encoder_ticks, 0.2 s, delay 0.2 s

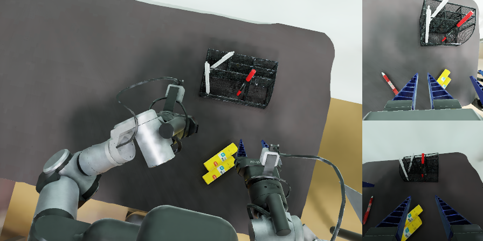R joints 22 -22 12 -138 -17 44 -79, 343 -171 132, 82 27 -51, 20 -96 -19, 65. L joints -34 21 -31 -120 25 103 33, 365 35 138, 38 -21 -90, 0 -97 23, 28. Camera 191 5 1278, 15 3 -99, 22 -98 0
2303,1796,2188,477,1857,2554,1146,65,1658,2284,1691,677,2334,3218,2419,28

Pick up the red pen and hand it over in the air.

2302,1796,2202,480,1776,2484,1168,39,1677,2333,1661,641,2369,3273,2271,28
